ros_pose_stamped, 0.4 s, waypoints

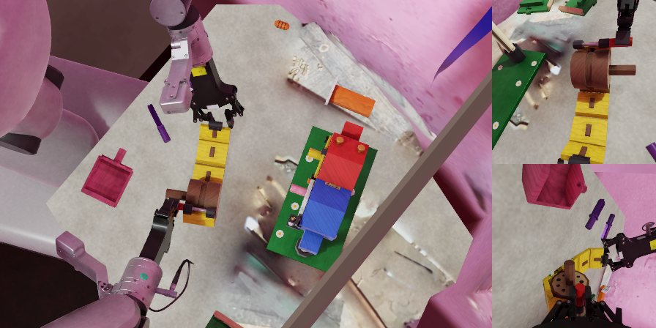R 296 -94 78, 0 80 -60, -8 59 80, 11. L 324 84 29, 44 -51 -74, -89 -34 -29, 26. Camera 459 -202 1343, -5 17 -98, 96 29 0
right_pose: {position: {x: 0.2965, y: -0.0943, z: 0.0782}, orientation: {x: -0.034, y: 0.892, z: 0.450, w: 0.016}}
right_gripper: {position: 0.0111}
left_pose: {position: {x: 0.3244, y: 0.0839, z: 0.0294}, orientation: {x: 0.740, y: -0.569, z: 0.351, w: 0.074}}
left_gripper: {position: 0.0258}

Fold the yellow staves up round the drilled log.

right_pose: {position: {x: 0.2965, y: -0.0942, z: 0.0784}, orientation: {x: -0.034, y: 0.892, z: 0.450, w: 0.016}}
right_gripper: {position: 0.0000}
left_pose: {position: {x: 0.3280, y: 0.0792, z: 0.0396}, orientation: {x: 0.736, y: -0.571, z: 0.352, w: 0.091}}
left_gripper: {position: 0.0264}
